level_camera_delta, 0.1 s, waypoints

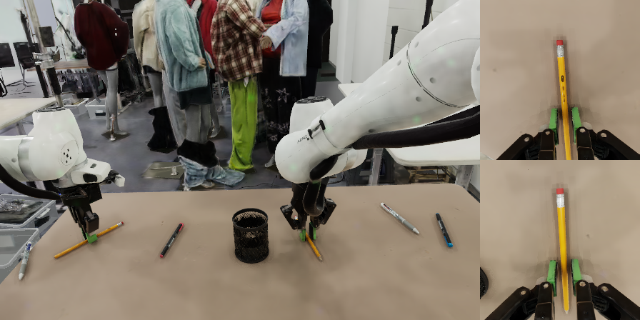R 138 541 696, 0 100 -1, 98 0 19, 16. L -426 540 729, 0 100 0, 72 0 -69, 15. Camera 555, -3 43 90, 100 6 0

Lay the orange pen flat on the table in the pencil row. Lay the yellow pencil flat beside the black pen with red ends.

R499501502501500501484 L501499502500501500485
